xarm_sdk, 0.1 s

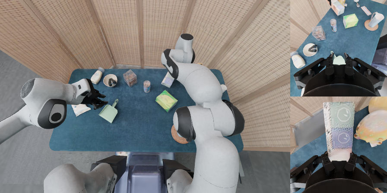R 769 -200 109, 2 1 -100, -45 -89 -2, 64. L 432 249 261, 25 -40 -88, -85 -52 0, 35. Camera 213 -18 869, 39 4 -92, 7 -100 -1
right.set_servo_cartesian([769.0, -200.1, 109.2, -179.1, -0.7, -26.5])
right.set_gripper_position(642)
left.set_servo_cartesian([432.4, 248.5, 261.5, -179.9, -28.1, -58.6])
left.set_gripper_position(354)

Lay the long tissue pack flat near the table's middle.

right.set_servo_cartesian([740.2, -180.4, 170.6, -180.1, -0.2, -33.0])
right.set_gripper_position(240)
left.set_servo_cartesian([432.4, 248.3, 261.5, -179.9, -28.0, -58.6])
left.set_gripper_position(355)
